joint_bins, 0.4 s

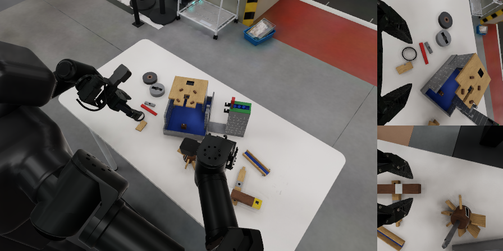R joints -31 -68 52 -121 27 31 80, 357 -321 62, 0 -4 -100, 96 28 -1, 51. L joints -11 32 -20 -128 96 68 73, 396 118 104, 55 -15 -82, -25 -97 0, 95. Camera 17 -490 976, 42 37 -83, 65 -76 -1

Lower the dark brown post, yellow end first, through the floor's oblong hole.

131 132 130 135 131 125 123 136 128 128 128 128 128 128 128 255
